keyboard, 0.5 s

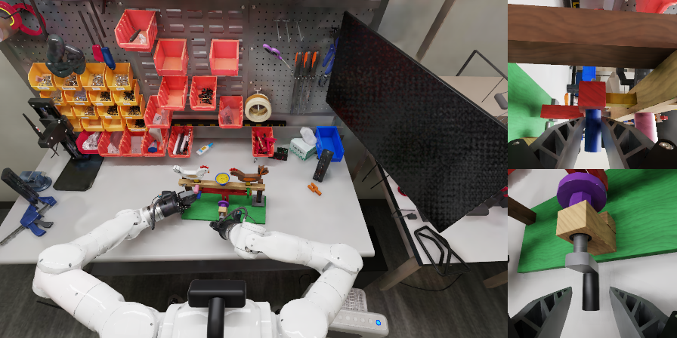R -105 998 481, -40 75 53, 87 50 -5, 35. L -203 931 595, 88 -5 47, -6 -100 1, 14. Camera 1046, 3 78 62, 100 -3 0

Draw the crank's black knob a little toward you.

R> a5 f7 w6 x35 L> x14
